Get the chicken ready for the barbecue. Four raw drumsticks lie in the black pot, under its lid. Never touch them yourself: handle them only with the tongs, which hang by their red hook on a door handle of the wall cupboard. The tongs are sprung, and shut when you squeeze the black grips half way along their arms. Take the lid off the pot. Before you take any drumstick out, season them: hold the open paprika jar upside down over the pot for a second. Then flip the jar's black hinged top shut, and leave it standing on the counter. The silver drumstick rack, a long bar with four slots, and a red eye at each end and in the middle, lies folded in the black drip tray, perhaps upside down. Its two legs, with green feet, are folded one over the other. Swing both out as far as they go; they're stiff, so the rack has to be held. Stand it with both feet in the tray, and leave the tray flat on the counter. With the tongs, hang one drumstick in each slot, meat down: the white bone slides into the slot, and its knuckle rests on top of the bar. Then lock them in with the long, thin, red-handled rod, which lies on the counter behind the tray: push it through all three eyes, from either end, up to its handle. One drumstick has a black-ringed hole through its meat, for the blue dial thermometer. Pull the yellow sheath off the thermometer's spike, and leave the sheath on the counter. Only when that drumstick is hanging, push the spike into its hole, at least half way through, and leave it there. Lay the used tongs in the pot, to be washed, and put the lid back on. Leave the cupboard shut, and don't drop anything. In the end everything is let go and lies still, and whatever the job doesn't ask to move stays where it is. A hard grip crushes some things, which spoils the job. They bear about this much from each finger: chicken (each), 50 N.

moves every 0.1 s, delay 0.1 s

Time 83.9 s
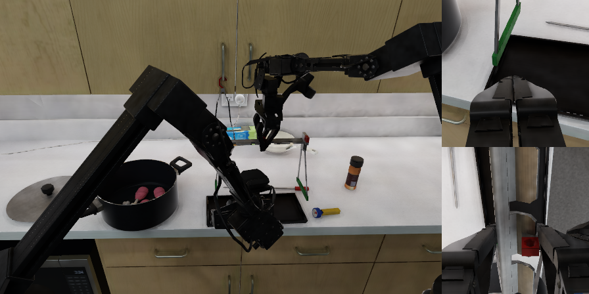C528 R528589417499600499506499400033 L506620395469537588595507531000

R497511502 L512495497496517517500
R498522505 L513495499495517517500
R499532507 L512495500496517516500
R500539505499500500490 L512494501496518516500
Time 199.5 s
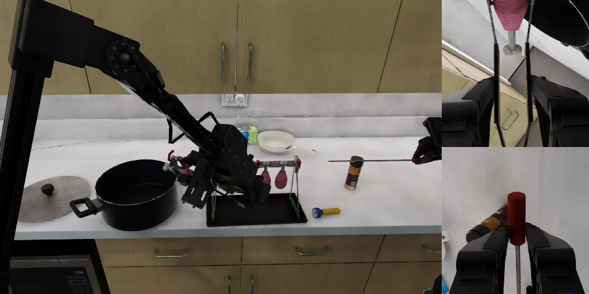C528 R643603422493588548505548413014 L477589391442538572457561434030

L526501492500519516490
L527501492500519516490
L527502491501518516490
L527503491501518516490
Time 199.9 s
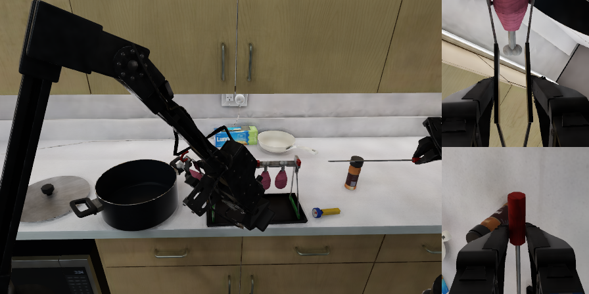C528 R643603422493588548505548413014 L485589389453530583434550444030

L527504491501518516490
L528505491501518516490
L528506491501518516490
L529507490501518517490
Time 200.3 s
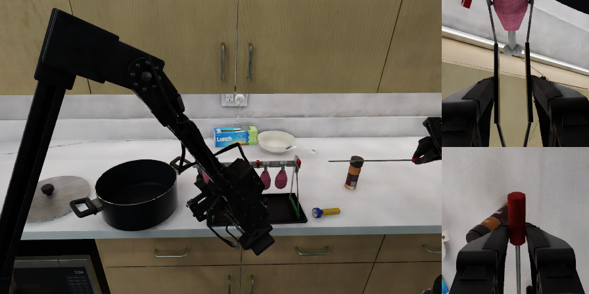C528 R643603422493588548505548413014 L493590388466523591416536459030

L528508490501518517490
L528510490501518517490
L528512490500518517490
L528513490500517517490
